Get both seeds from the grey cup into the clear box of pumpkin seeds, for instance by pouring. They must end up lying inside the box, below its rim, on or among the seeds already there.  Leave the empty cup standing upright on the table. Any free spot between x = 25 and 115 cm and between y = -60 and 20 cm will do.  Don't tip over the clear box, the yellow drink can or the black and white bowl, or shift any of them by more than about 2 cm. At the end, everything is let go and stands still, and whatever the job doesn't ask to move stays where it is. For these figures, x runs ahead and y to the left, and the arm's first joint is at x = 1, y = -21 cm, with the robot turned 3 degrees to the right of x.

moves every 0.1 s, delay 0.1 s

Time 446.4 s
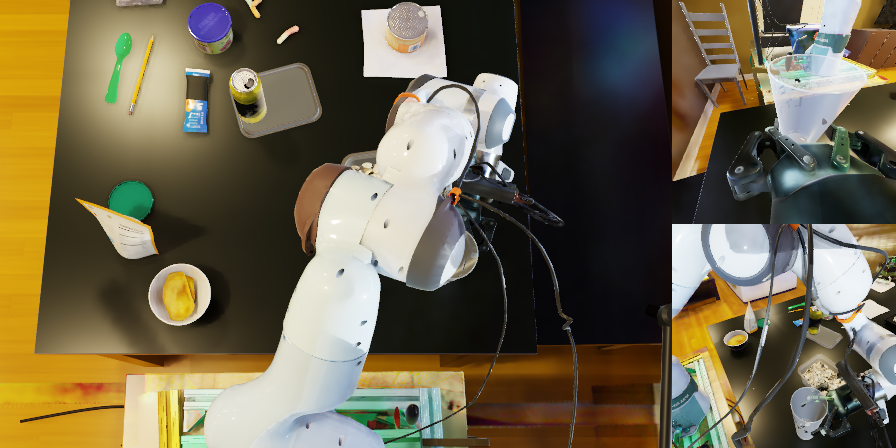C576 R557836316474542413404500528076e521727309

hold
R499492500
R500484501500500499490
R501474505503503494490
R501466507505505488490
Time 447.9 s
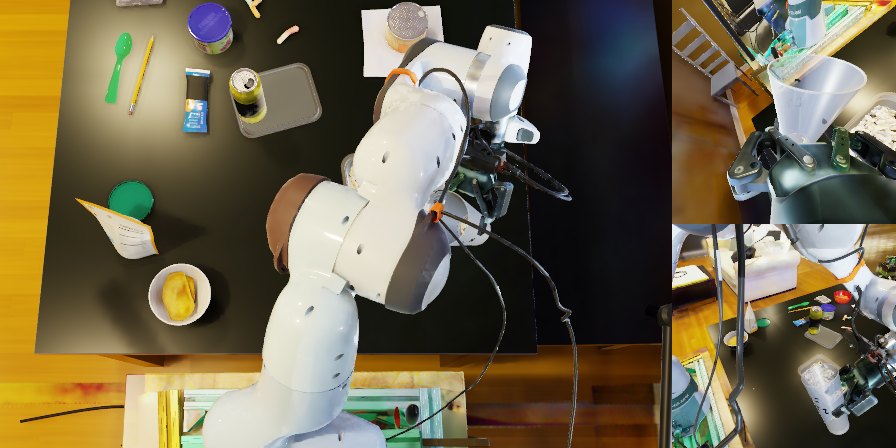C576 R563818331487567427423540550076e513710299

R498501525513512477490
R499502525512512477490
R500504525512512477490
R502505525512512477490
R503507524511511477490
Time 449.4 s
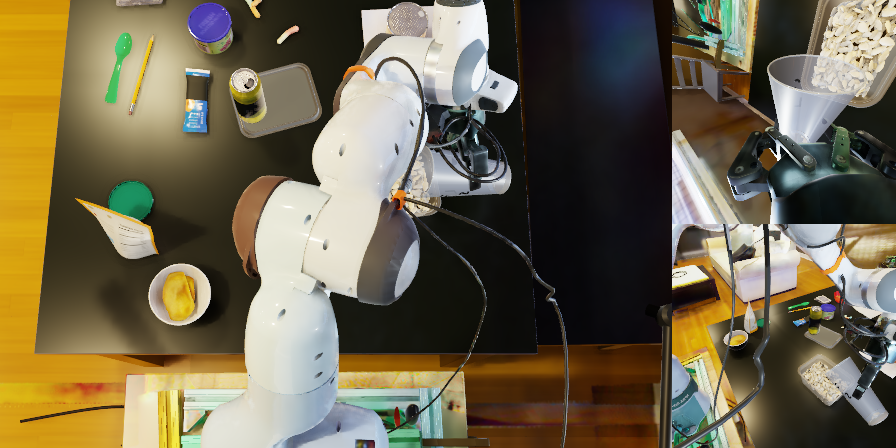C576 R567822355516583446474556579076e504709300

R501505502503501495490
R500504500503500496490
R500502499502500497490
R500502498502500498490
R500502498
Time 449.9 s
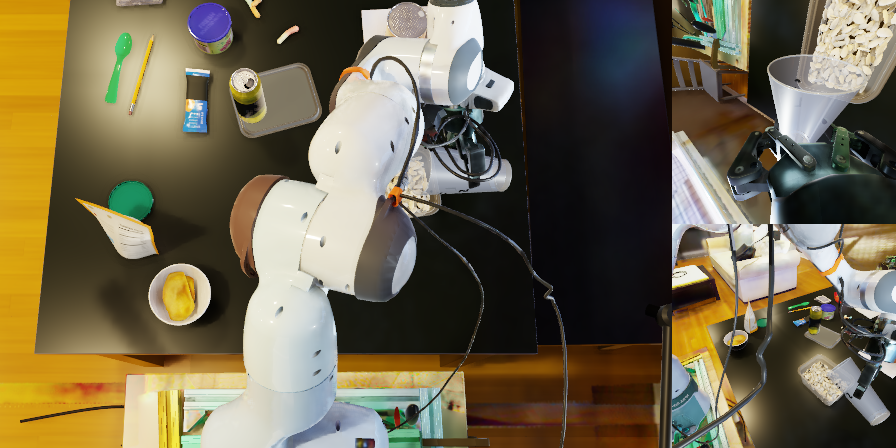C576 R568823356518583447478556580076e503709301

R499502498
R498501498
R498499498
R498497498
R499497499
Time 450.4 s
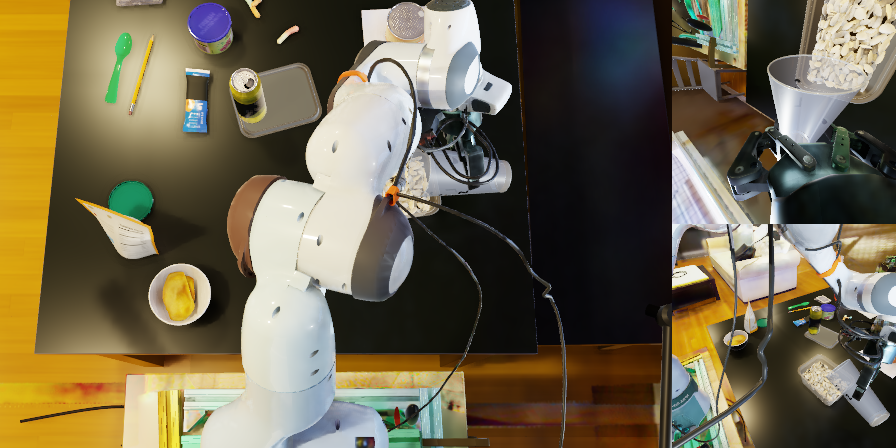C576 R568825356520583448479555580076e502709301

R499497499
R499498500
hold
hold
hold
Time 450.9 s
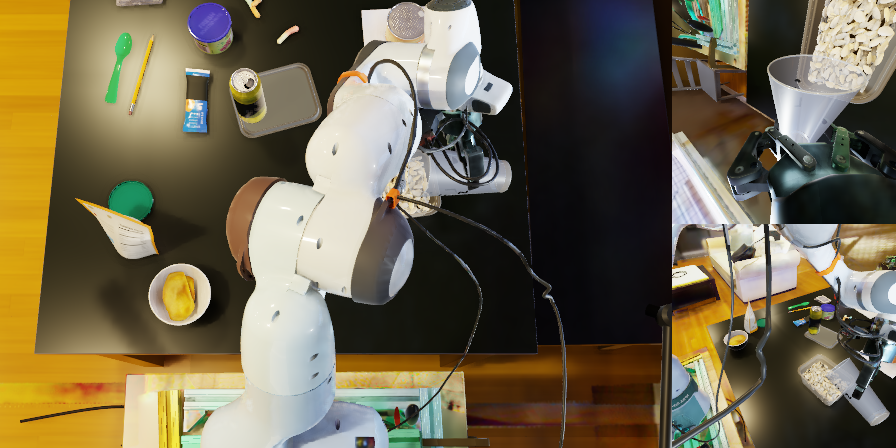C576 R568824356519583448479555581076e502708300

hold
R500501501500500497490
R500501502500500494490
R498500503501500488490
R496500503501500483490
R493499502501500479490
R492498501501500476490
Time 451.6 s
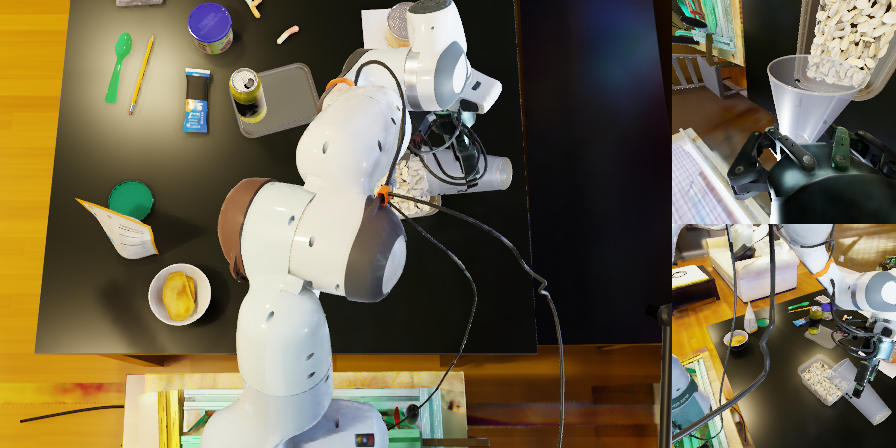C576 R568824357530581449486557581076e499708300

R491497500502500475490
R492496498502500474490
R492495498502501475490
R493495498502501477490
R496495499501501480490
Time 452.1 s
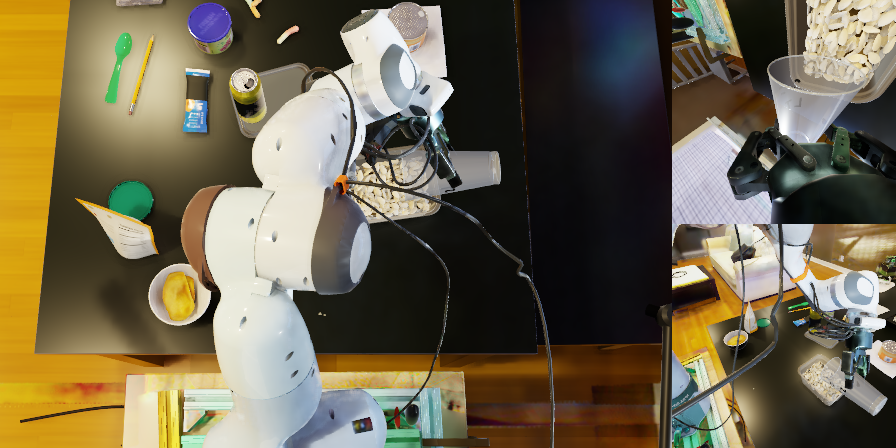C576 R563823357554568451503557582076e489707300

R499496499500501483490
R501496499500501485490
R501495499499501487490
R500494499499502487490
R500493499498502488490
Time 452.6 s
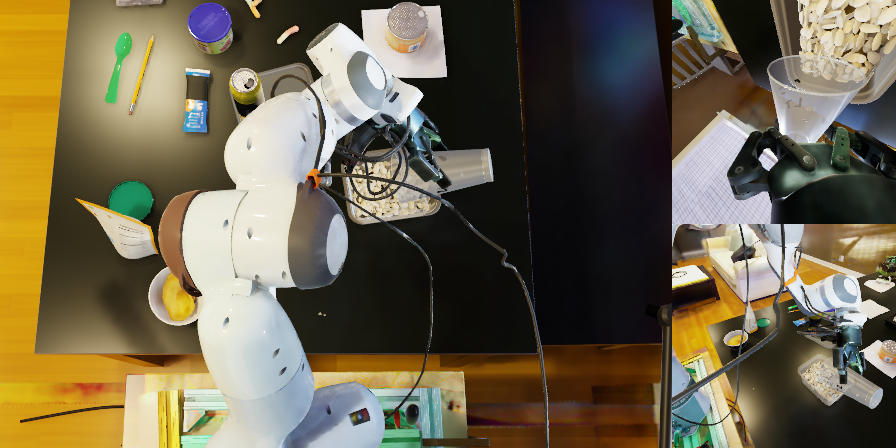C576 R560822357566558453513553584076e483709300

R499492499498502488490
R499492499498501488490
R499492500498501488490
R499492500498501488490
R500493500498501489490
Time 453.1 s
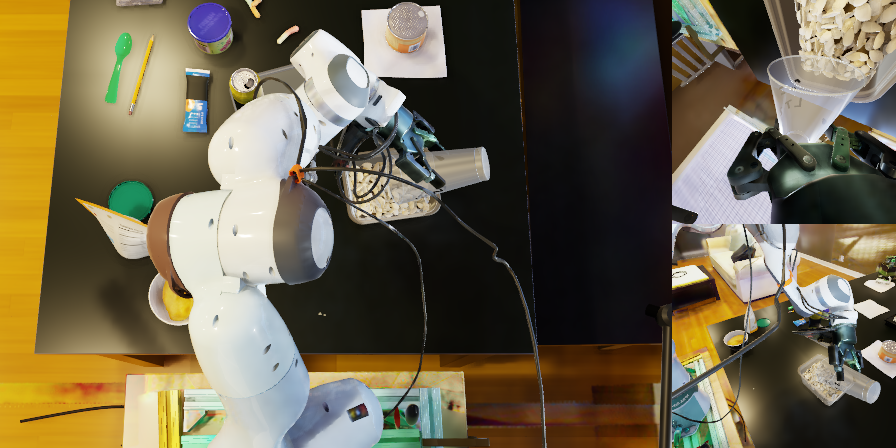C576 R558821357572550453519551584076e479710301

R501493500499501491490
R502494500498502493490
R503494500498502495490
R504494500498502496490
R504495501498501497490
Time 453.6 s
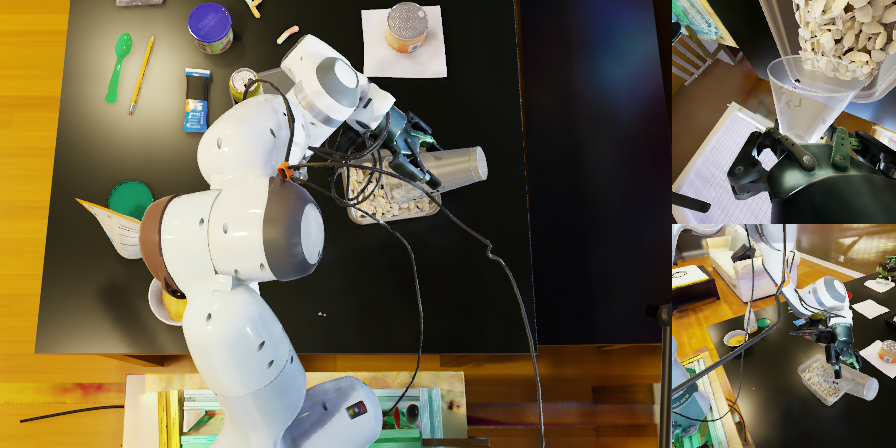C576 R557821356575546453523549584076e477712302

R503495502498501497490
R502496503498501497490
R501497504
R501499504
R501500503
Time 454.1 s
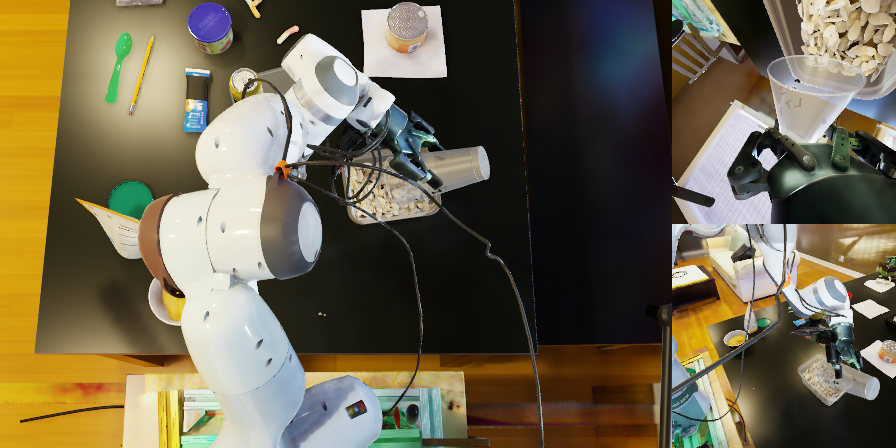C576 R558819356576543451525550583076e476712302

hold
hold
hold
hold
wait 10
R499499502502501504490
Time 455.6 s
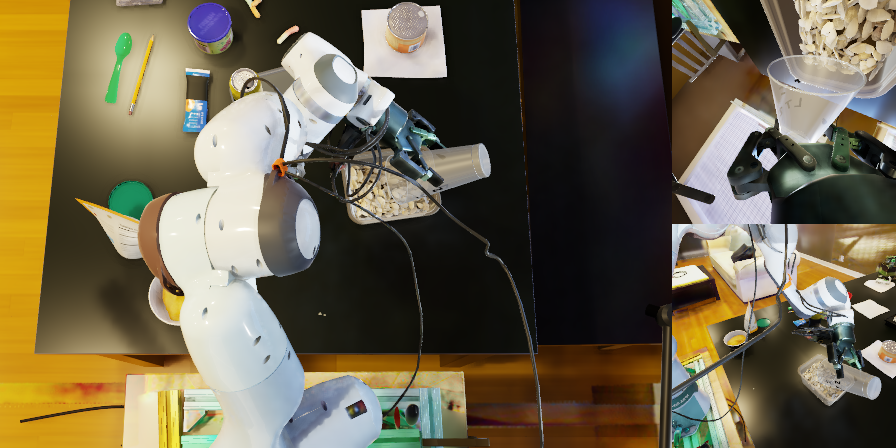C576 R558819357577542451525550583076e476713303

R499497505503502506490
R500495511506503512490
R501493518509505517490
R502492523511506522490
R502492527513506524490
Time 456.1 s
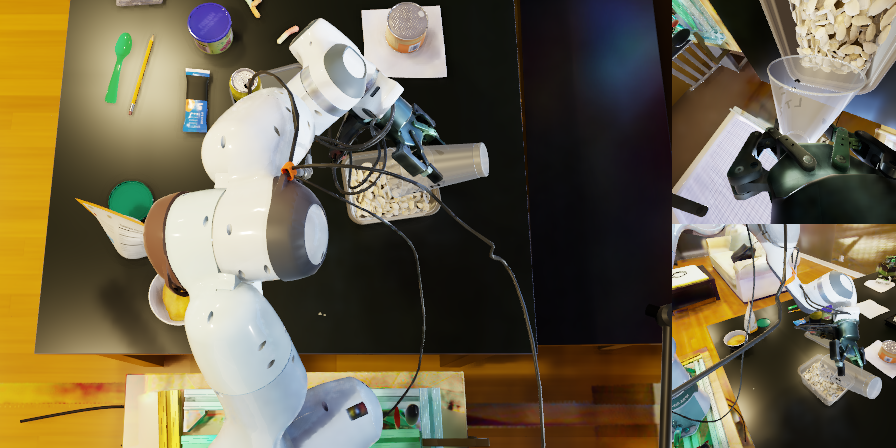C576 R558818359569552450524549584076e479711302

R501494528514506525490
R499496529514506525490
R498498529513506524490
R497499529513506523490
R498501530513506523490
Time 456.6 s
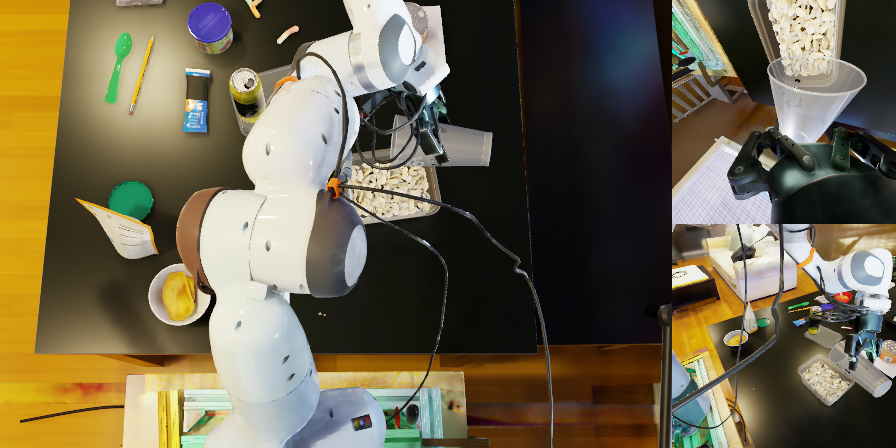C576 R558814367543578454518542589076e490706299

R498502529513506523490
R499502529512506523490
R499503528512506523490
R499503527511506523490
R499505525510507523490
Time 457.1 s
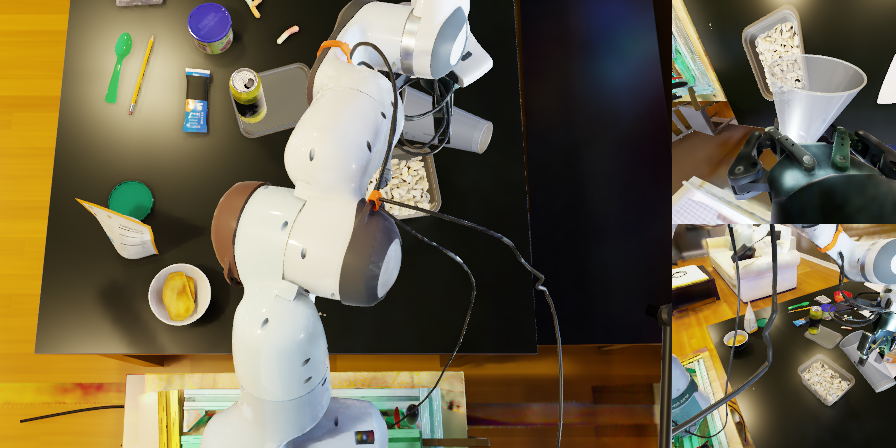C576 R557813376512594467514531594076e499706298

R499507525510507522490
R500510525509507522490
R500513524509507523490
R501515523509507523490
R502517523509507523490
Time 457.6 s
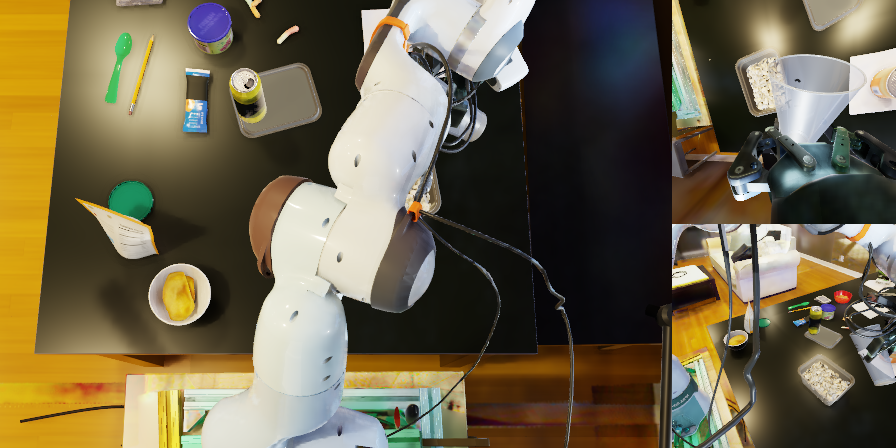C576 R556812384480596483514520597076e510709299

R502517522508508523490
R502519521508508523490
R501520521508508523490
R501522520509507524490
R502523519509507524490
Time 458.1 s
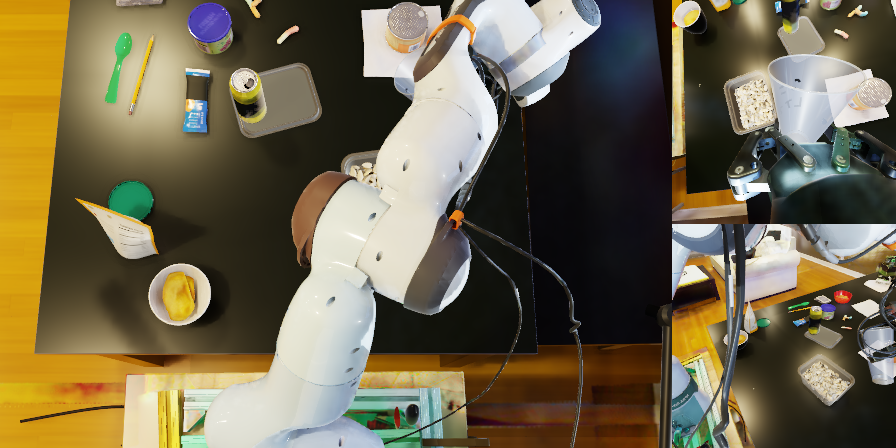C576 R556815391451587499518511598076e521716301

R502524517508507524490
R502526516508508524490
R502527515508508524490
R502529513508508525490
R502533512508508525490
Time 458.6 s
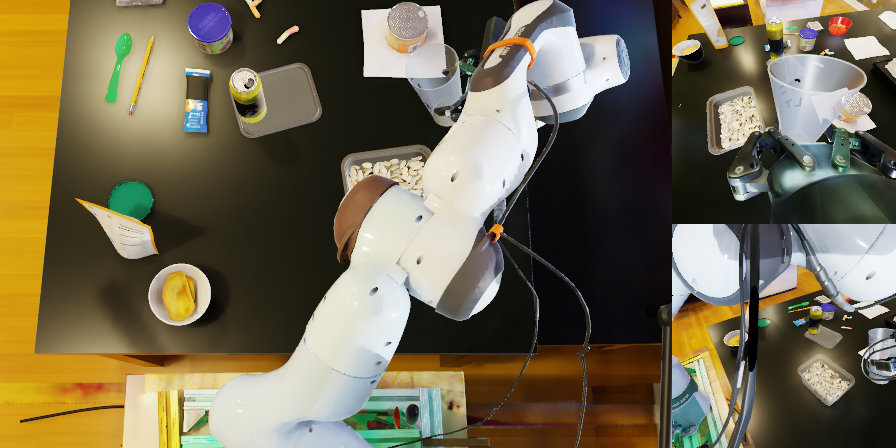C576 R556820396427567516524502597076e533727302

R502534511508507524490
R502530509505505518490
R501529507502503512490
R500525506500502507490
R499522505498502505490
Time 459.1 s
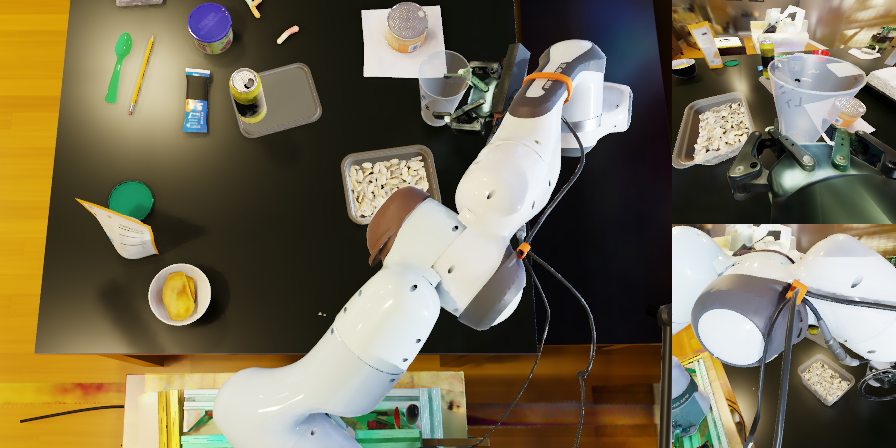C576 R556828399416546528530498595076e543740301

R499520504498501504490
R500520502497501504490
R501520501497502504490
R501521500497502504490
R501521499497502503490
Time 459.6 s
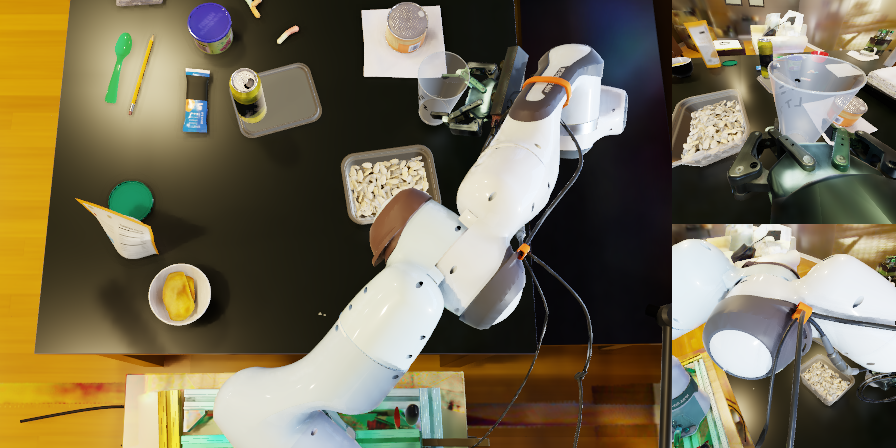C576 R556831400415544529530497595076e544745302

R501519499497501503490
R500516499497501503490
R500513499497501503490
R500512499497501503490
R500512498497502502490
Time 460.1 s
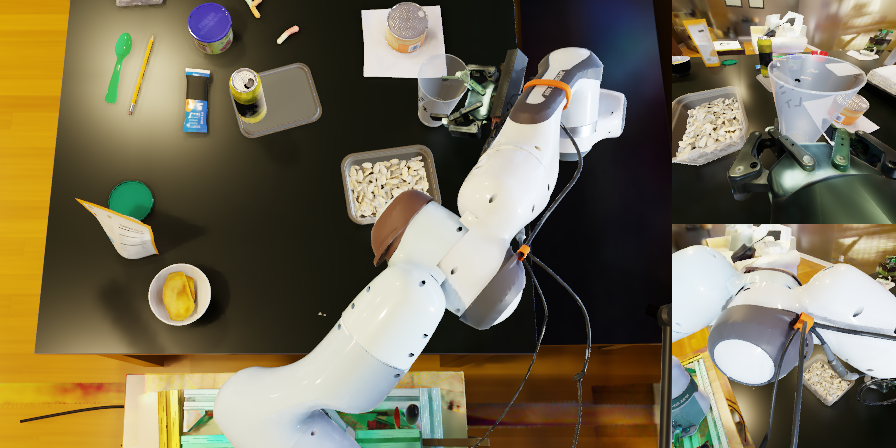C576 R556834400414543529530497595076e545747302

R500512498497502502490
R500511498497502502490
R500508500497501502490
R500504501497501501490
R501501502
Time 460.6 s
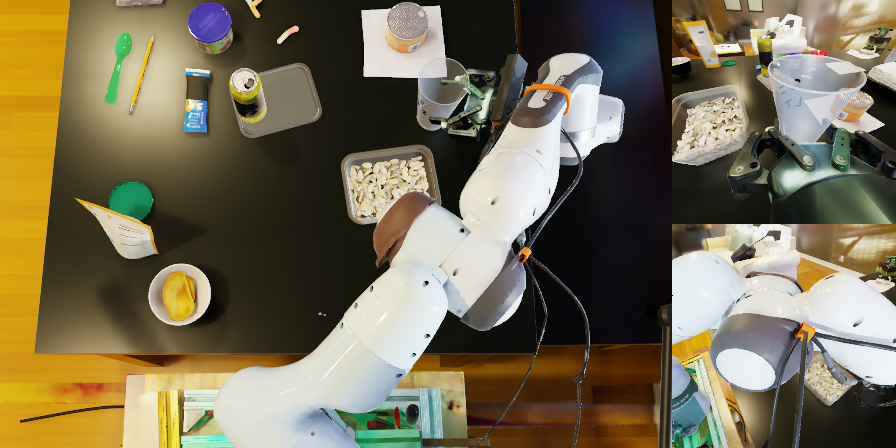C576 R556836400414542529531499595076e546749302

hold
hold
R499502499
R499502498
R499502498
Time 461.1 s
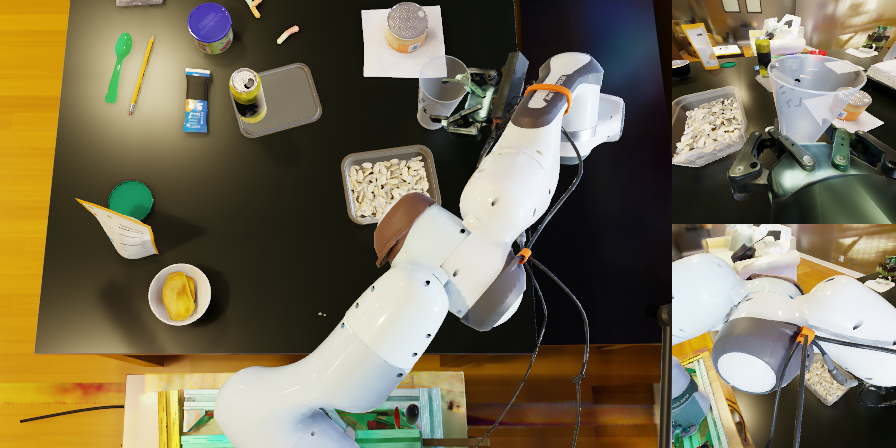C576 R556836400414542529532500595076e546750302

R499502498
R499502498
R499502498
R499502498
R499502498
R499502498
R500502498
R500502498500500499514
R500502498500500499511
R500501498500500499511
R501500499500500500506
R506498499
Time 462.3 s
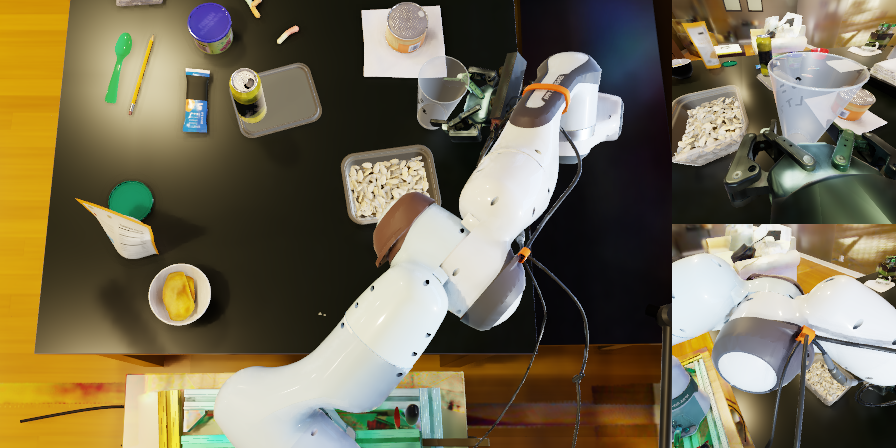C576 R556837400414542528531501595087e546750302

R511497497
R523492494
R531488492
R530486492
R532477492
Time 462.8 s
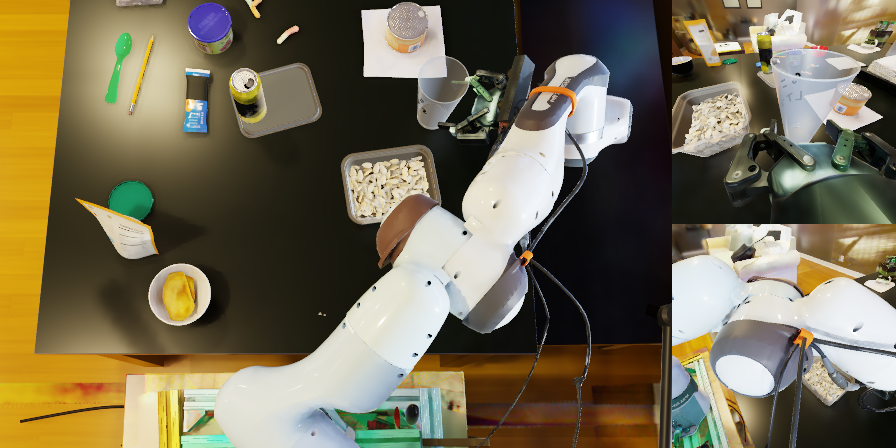C576 R561836398415544528532501595087e547751301

R531471492
R525470495
R519473497
R511482499
R506490500
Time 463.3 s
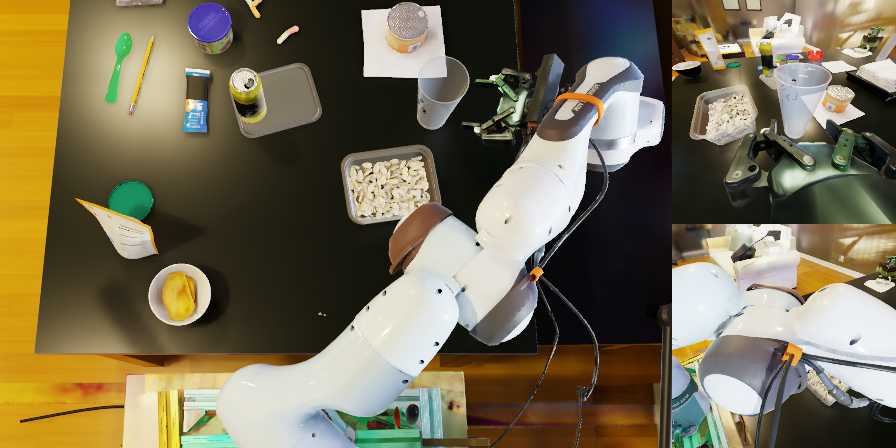C576 R570828395415543529532500595087e551752298

R503495500
R502496500
R502496500
R502495500
R503495500
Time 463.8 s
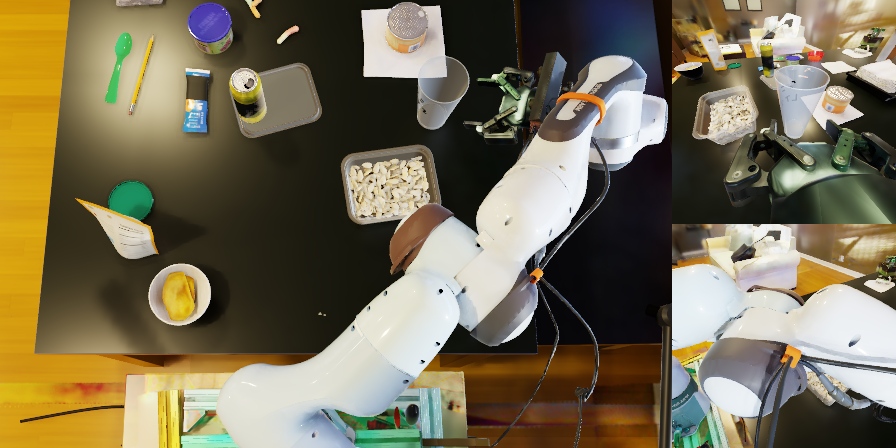C576 R570827395414543528532501595087e551753298

R503496500
R502497500
hold
R499499502
R498499502
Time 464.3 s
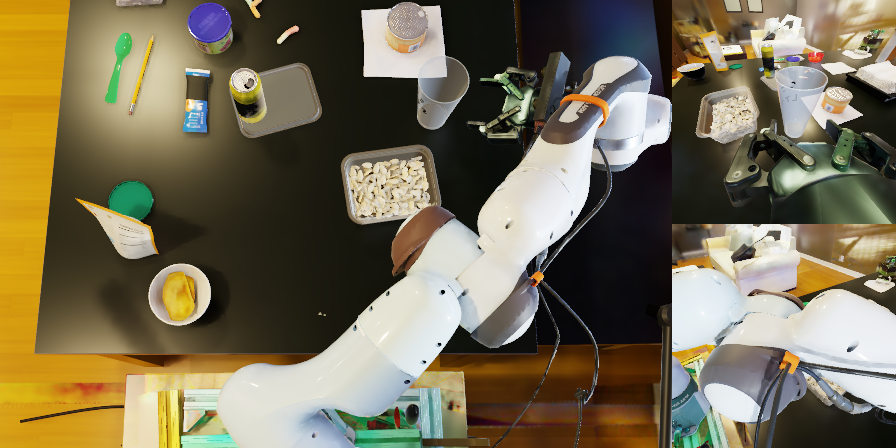C576 R571826395414542528531501595087e552754298

R499499502
hold
hold
hold
hold
